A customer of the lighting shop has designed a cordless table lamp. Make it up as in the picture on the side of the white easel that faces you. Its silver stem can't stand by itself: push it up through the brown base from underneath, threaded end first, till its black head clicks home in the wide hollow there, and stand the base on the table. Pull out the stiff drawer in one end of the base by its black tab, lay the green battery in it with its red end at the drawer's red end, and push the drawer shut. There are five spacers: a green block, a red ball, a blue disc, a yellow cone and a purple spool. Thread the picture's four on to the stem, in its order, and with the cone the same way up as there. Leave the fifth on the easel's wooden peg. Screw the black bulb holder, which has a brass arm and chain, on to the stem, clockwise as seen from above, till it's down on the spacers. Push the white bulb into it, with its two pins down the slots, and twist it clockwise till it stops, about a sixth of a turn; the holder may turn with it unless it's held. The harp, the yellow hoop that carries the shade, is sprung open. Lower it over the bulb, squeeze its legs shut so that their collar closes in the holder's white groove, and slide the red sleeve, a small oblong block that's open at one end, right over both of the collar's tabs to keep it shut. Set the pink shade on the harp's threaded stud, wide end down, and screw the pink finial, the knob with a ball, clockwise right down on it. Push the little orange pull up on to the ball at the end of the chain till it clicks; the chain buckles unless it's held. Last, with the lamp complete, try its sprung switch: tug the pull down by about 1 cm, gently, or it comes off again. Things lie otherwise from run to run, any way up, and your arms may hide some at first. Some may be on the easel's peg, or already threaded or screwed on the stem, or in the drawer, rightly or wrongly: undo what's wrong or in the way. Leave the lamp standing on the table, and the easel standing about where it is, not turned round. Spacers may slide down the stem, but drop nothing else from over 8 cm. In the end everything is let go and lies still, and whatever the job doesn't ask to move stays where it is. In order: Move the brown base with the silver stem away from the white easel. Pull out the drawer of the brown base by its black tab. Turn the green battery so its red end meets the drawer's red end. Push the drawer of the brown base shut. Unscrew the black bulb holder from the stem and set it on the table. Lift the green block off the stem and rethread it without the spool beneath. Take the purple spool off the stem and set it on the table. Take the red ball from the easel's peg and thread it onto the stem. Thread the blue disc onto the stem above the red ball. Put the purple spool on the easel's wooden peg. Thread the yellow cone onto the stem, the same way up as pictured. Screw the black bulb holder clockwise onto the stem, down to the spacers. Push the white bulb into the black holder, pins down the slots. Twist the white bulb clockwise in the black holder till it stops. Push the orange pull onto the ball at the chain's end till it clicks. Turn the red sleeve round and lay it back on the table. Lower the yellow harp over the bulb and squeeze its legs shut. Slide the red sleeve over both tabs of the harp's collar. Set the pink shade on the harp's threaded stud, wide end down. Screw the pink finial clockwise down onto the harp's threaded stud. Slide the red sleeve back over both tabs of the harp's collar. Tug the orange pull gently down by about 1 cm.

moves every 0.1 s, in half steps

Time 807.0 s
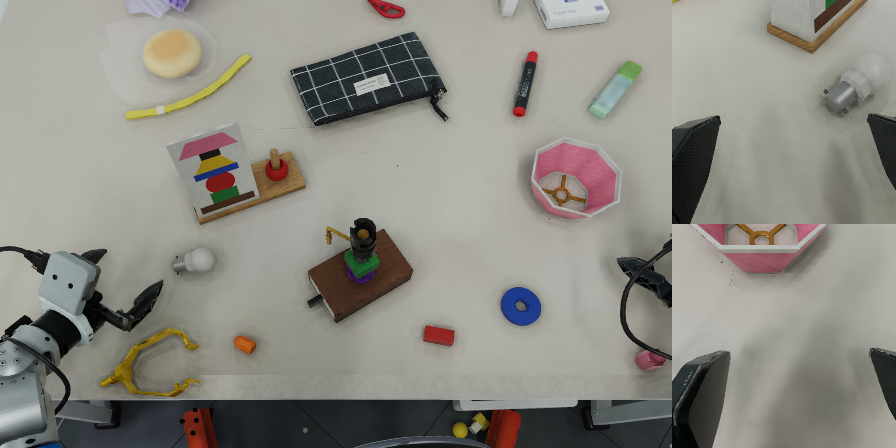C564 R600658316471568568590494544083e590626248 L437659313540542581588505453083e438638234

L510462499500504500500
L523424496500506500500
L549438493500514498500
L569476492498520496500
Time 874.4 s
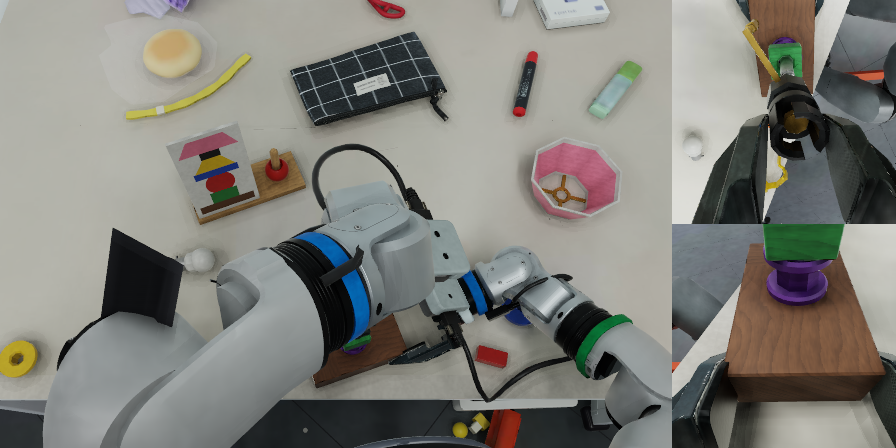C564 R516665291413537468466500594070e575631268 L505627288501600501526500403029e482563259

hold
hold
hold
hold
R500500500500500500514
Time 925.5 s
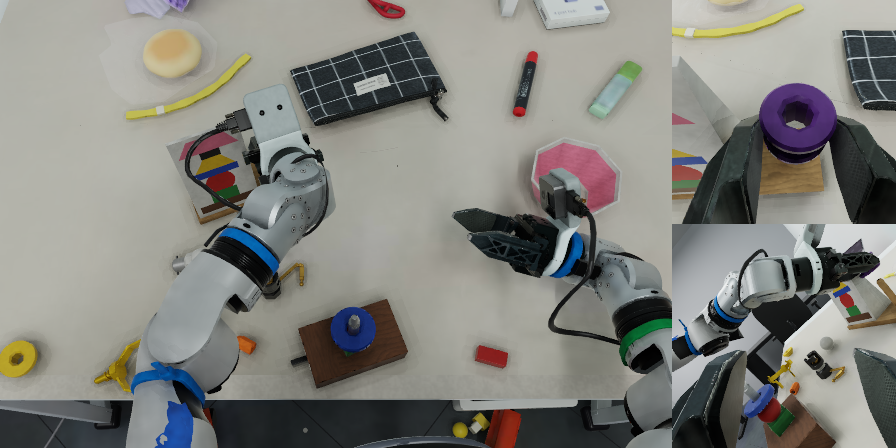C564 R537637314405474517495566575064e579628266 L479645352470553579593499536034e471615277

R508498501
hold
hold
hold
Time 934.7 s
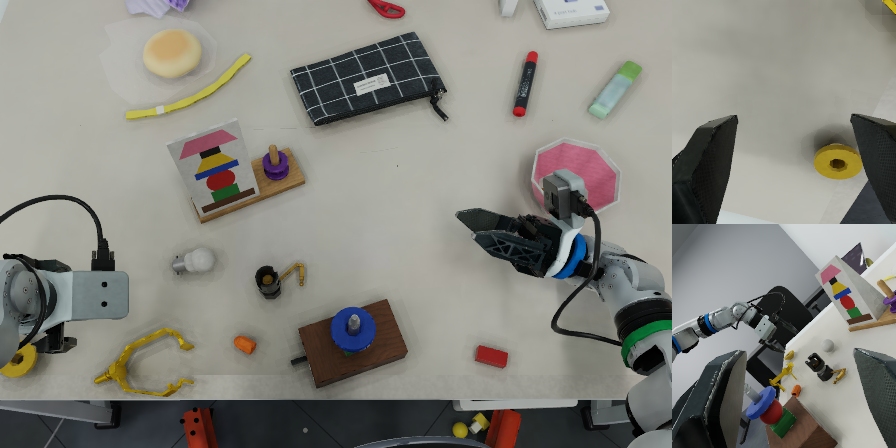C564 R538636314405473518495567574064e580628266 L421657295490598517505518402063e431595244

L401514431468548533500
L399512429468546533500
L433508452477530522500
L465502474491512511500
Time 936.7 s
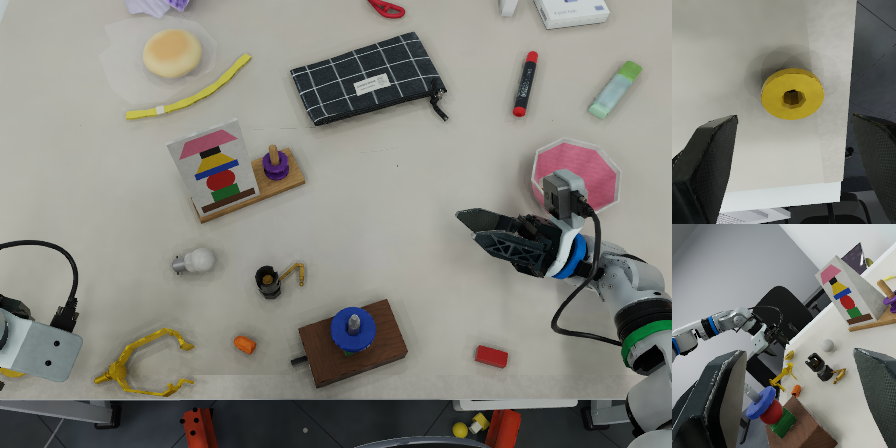C564 R538636314405473518495567574064e580628266 L406659284476597505479500402063e430596243

hold
L492524503
L484552502
L484556502
L484546500
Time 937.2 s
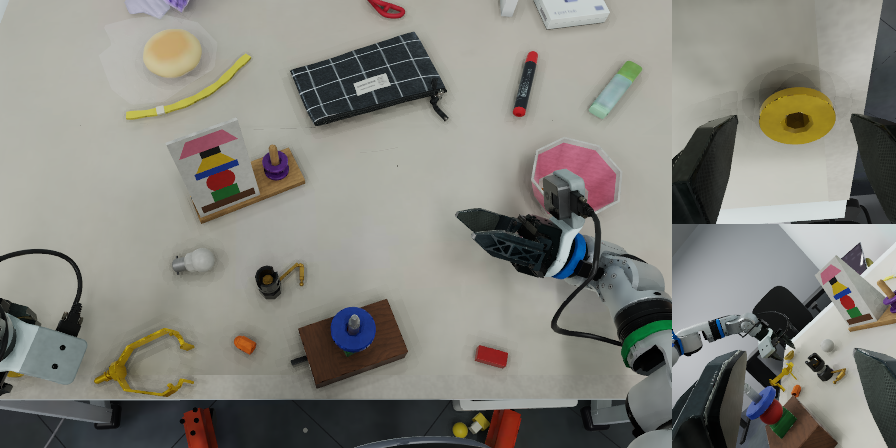C564 R538636314405473518495567574064e580628266 L405666285477597506480501402063e430599245

L490522501
L494510499
L498502498498500500475
L500504496498502500475
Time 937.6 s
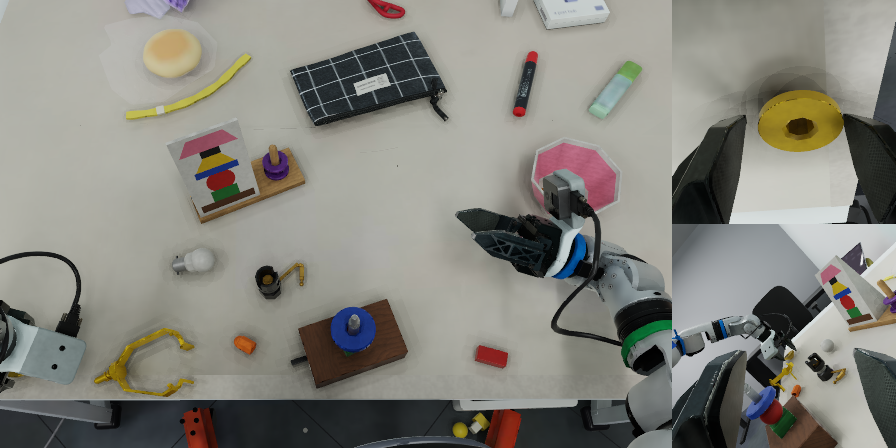C564 R538636314405473518495567574064e580628266 L404668285477597506480501402049e431601247

L500504496498502500485
L500504496498502500495
L500504496498500500495
L500504496498500500495
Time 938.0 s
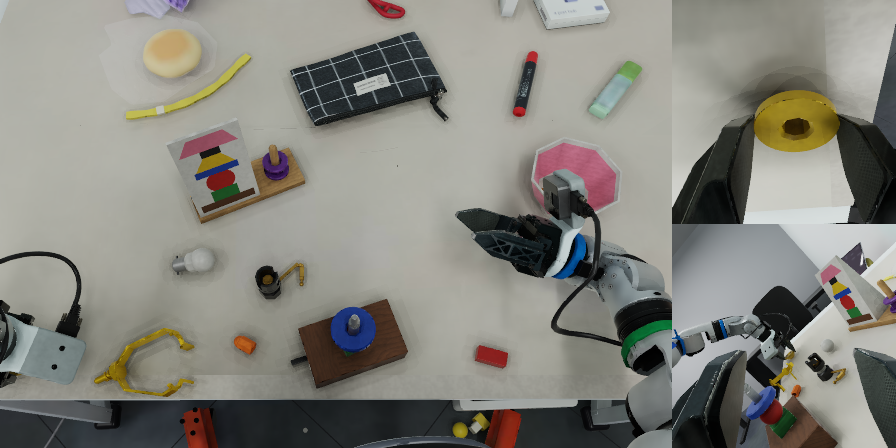C564 R538636314405473518495567574064e580628266 L404668286477597506480501402043e430600246

L500478496498500500505
L500452496
L502434496
L504430496
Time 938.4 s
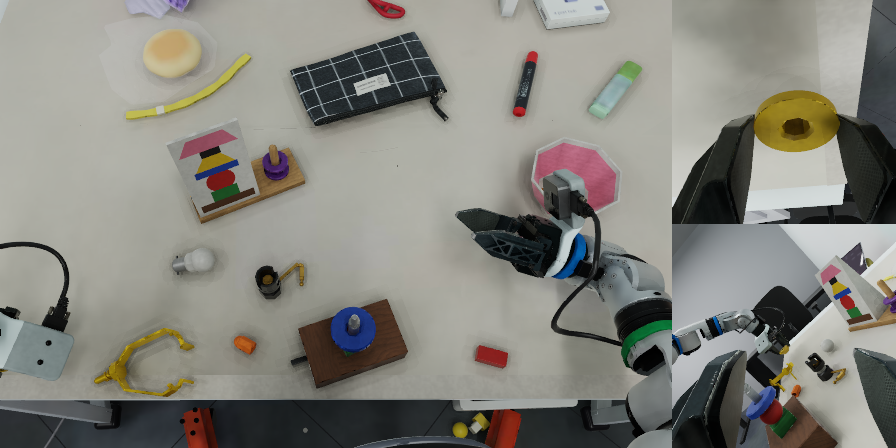C564 R538636314405473518495567574064e580628266 L403660285476597506480501402043e430598244

L506456499
L506480499
L506498501
L506498503
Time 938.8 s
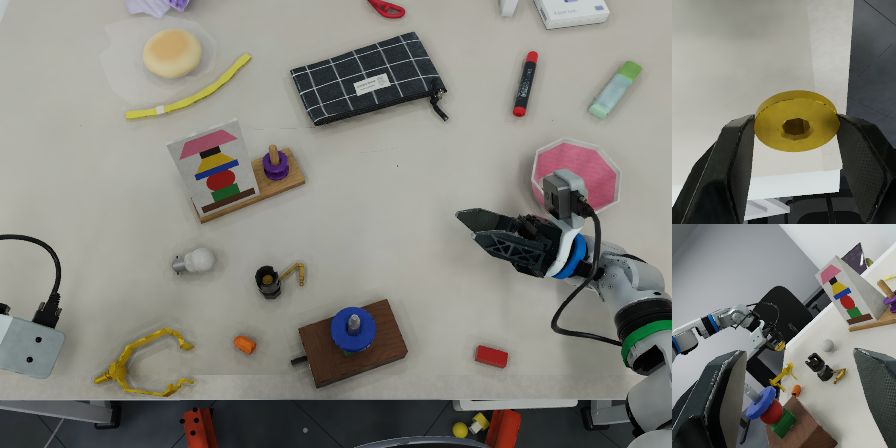C564 R538636314405473518495567574064e580628266 L403656285476597505480500402043e430596243

L504498502
L504498504
L504498504
L504498502
L506500503
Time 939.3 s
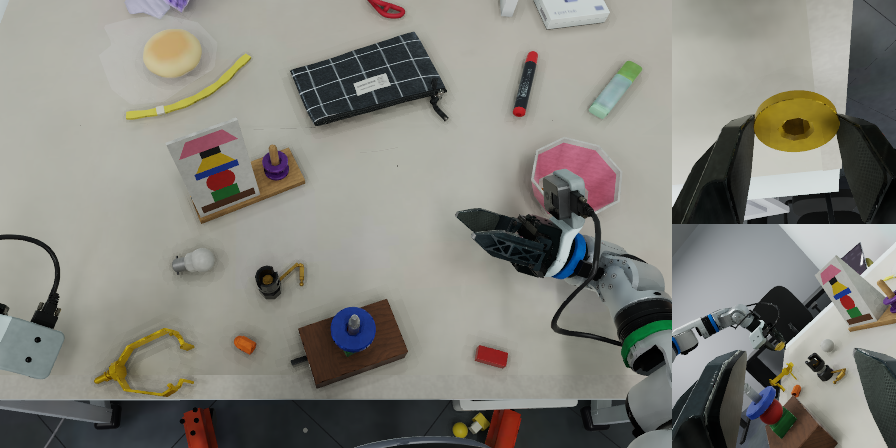C564 R538636314405473518495567574064e580628266 L403656285476597505480500402043e430596243

L506500505
L504498504
L504498502
L504498504
L506498505
L504498502
L506498505
L506498505
L506498505
L504500504
L504498504
L504498504
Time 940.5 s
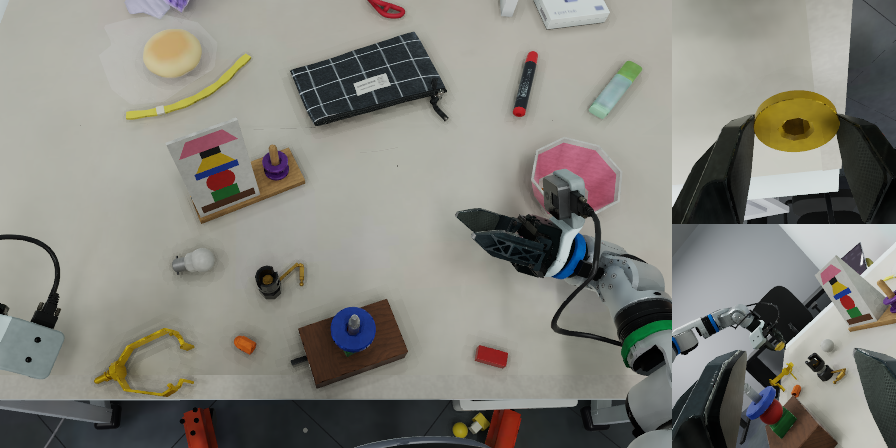C564 R538636314405473518495567574064e580628266 L403656285476597505480500402043e430596243

L506500503
L506500505
L506498505
L504498502
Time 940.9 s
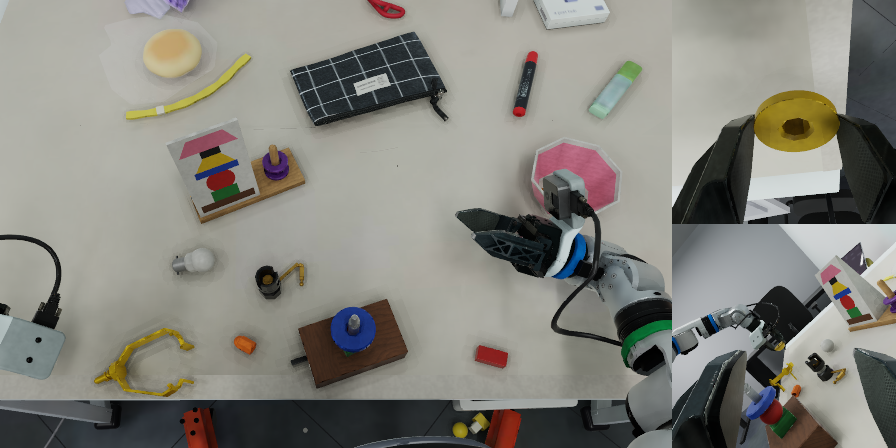C564 R538636314405473518495567574064e579629266 L403656285476597505479500402043e430596243

L504498504
R453496507 L542494523512504479500
R408490514502500502500 L582490543524508460500
R372488514 L613486555532512447500
R366490513502500502500 L622484558532514443500
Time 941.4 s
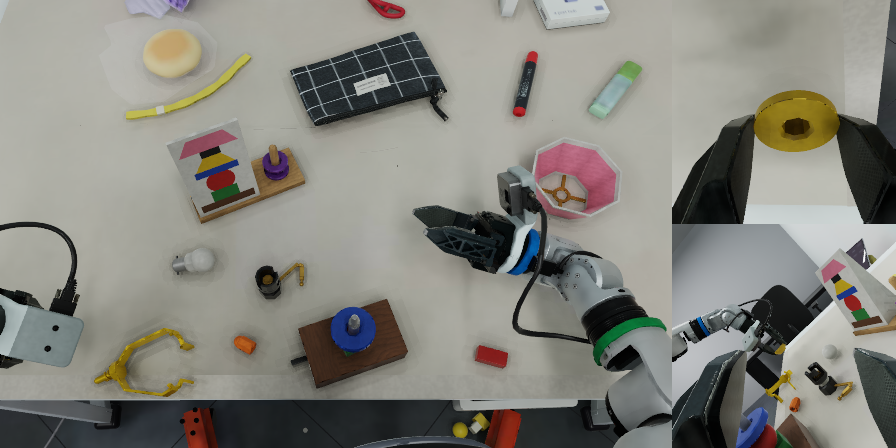C564 R522637316405473518494568573064e576631267 L415655291496598517478516404043e430596242

R410490510 L625482554533512441500
R459492506 L627482552531512439500
R492496503 L631480553531512439500
R494494499 L631476553531512439500
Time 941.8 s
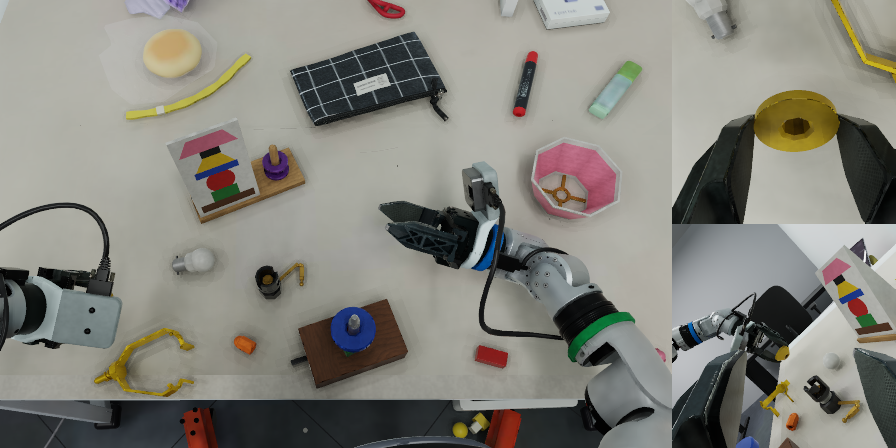C564 R515637317405474518495568573064e573633269 L436653299530590533482539410043e430597243

R494492499e494508497 L633472551531512439500
R494492499e494508497 L633468551529512437500
R496492500 L633464549529510437500
R496494500 L633460549529510437500
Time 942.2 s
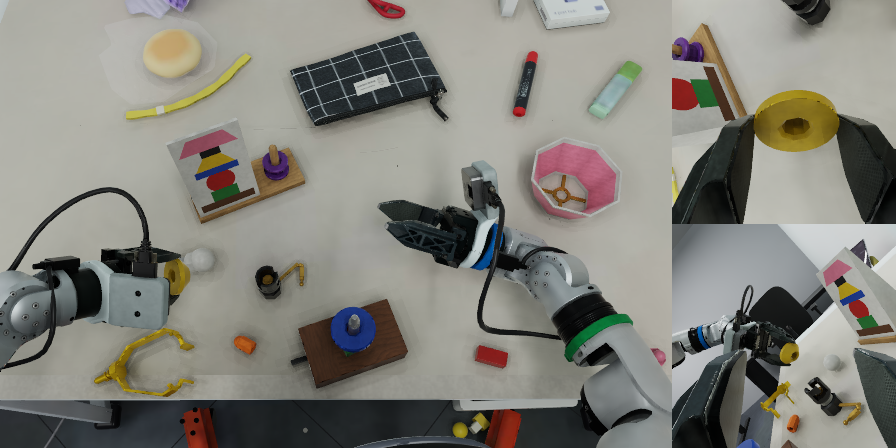C564 R515636317405473518495568574064e572634268 L455650306557571542491556417043e431600247

R494496497 L630458544529508437500
R496496498 L630456544529508437500
R496496498 L628450540527506437500
R496496500 L626446540527506437500
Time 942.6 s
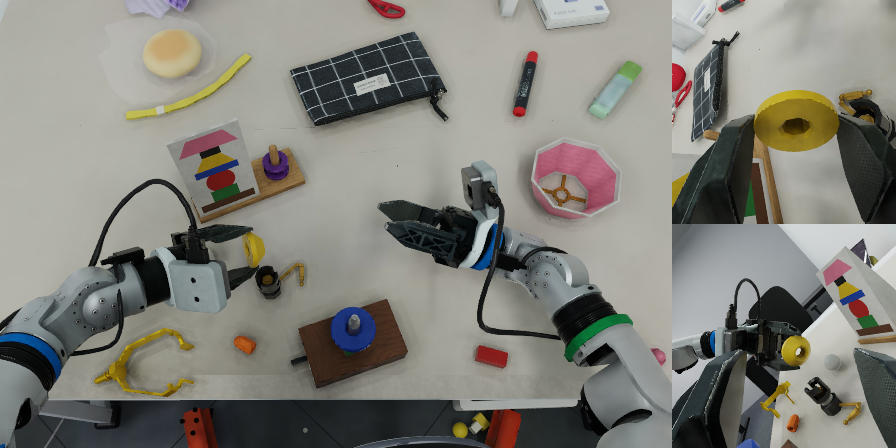C564 R515636317405473518495568573064e572634268 L480645314581535547513568428043e435609255

R496496500 L623444536527504439500
R496496498 L621444533527504439500
R496496500 L617442531526502443500
R496496500 L618442527524500442500
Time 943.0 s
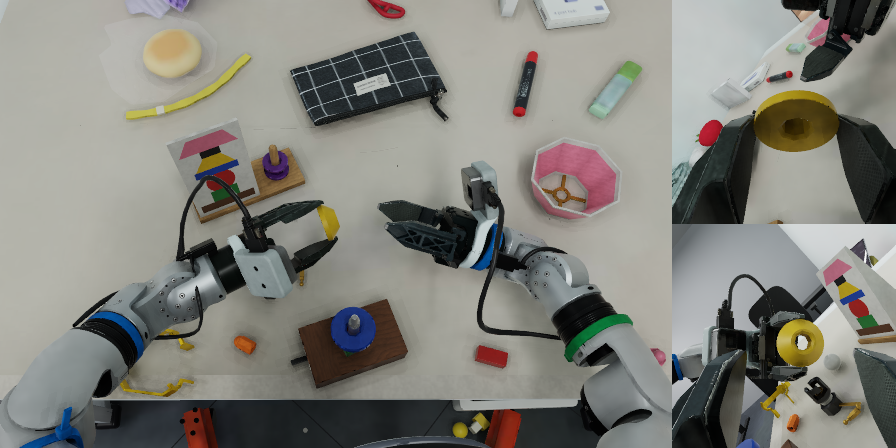C564 R515636317405473518495568573064e572634268 L502638319588499548536568437043e443619263

R496496500 L572456518516498462500
R496496500 L531472507510500481500
R496496500 L500482504505500494500
R498496500 L506486499
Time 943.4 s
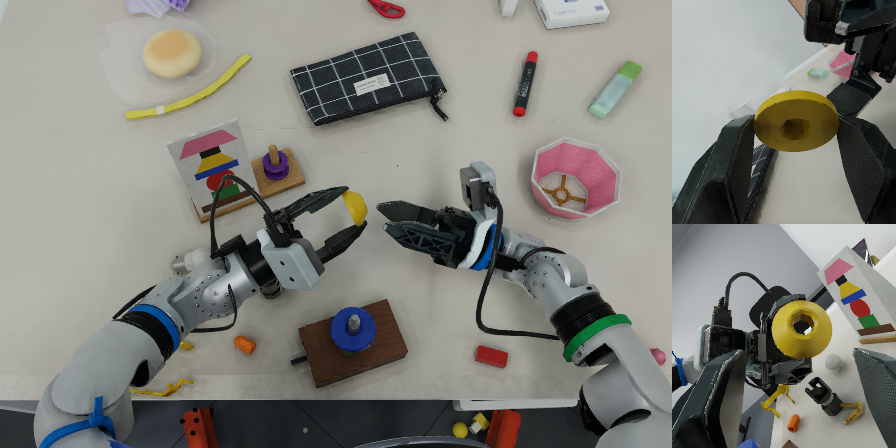C564 R514636317405473518495568574064e572634268 L508635321586487549544567441043e448623266

R498496500 L508486497
L508486497
L508486497
L508486499
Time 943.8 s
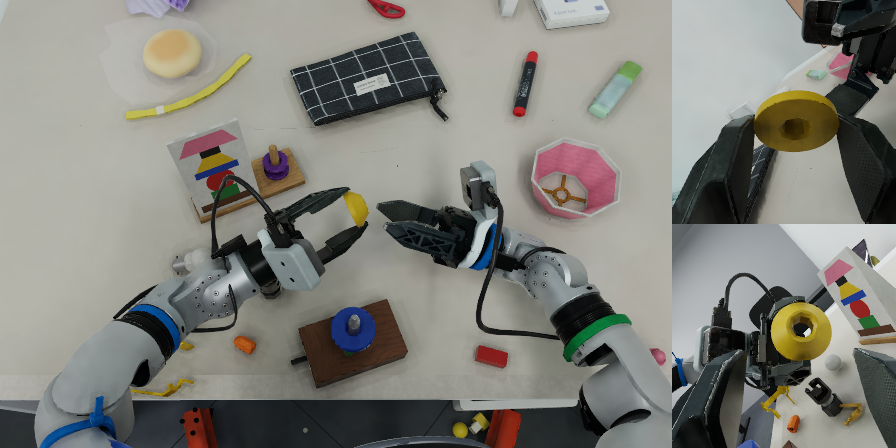C564 R514636317405473518495567574064e572634268 L508635321586487549544567441043e448623266

L506486499
L506486499
L506486499
L506486499
L506486499
L506486499
L506486499
L508486499
L508486497
L508486497
L508486497
L506486499
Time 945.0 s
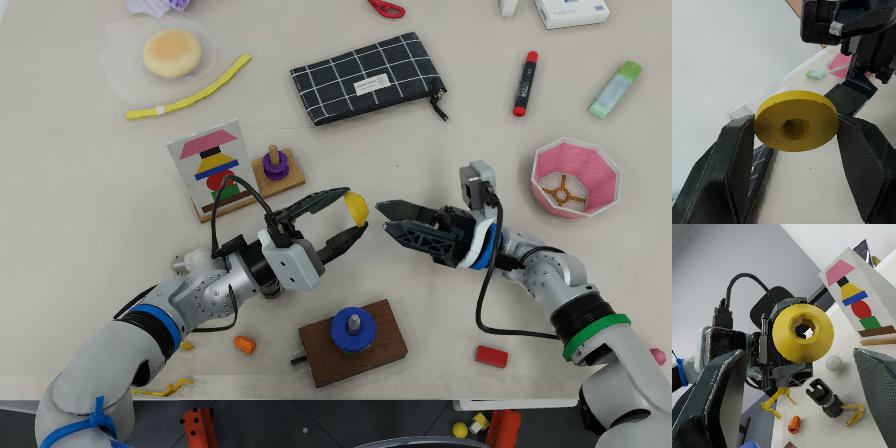C564 R514636317405473518495567574064e572634269 L508635321586487549544567440043e448623266

L506486499
L506486499
L506486499
L506486499
L506486501
R485498504500502502500 L506486501
R475498507 L504488500
R471496509500504504500 L504488498
R477498508 L504490500
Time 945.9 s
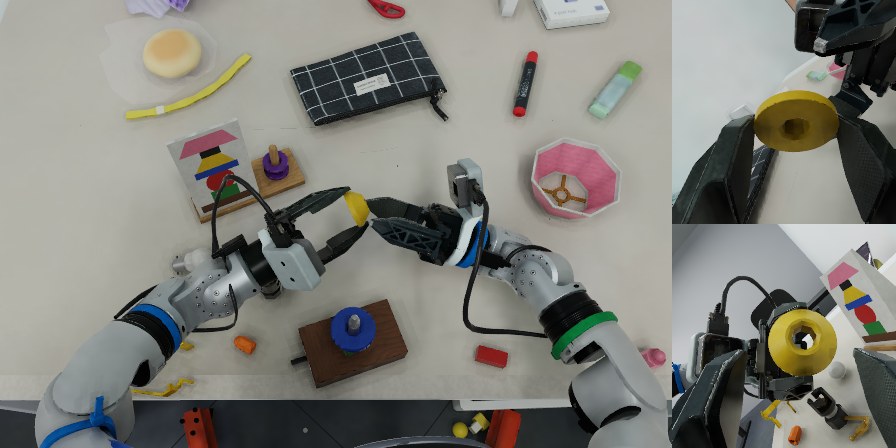C564 R510635317406471519494567574064e570635269 L508635321586487549544567440043e448623266

R481500508 L504490500
R489498505 L504490500
R491498505 L506488499
R489502505 L506490499
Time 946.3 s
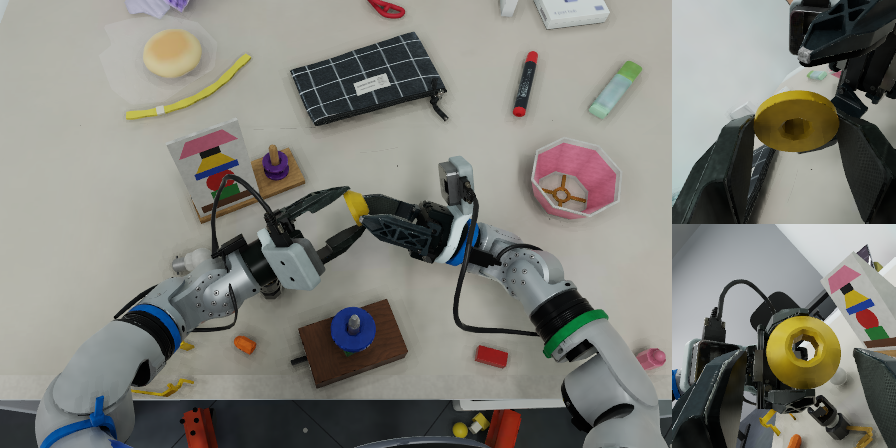C564 R508634318406471519494567574064e568636270 L508635321586487549544567440043e448623266

R485500504 L506490499
R485500504 L506490499
R490502503 L506490499
R496504502 L506490499
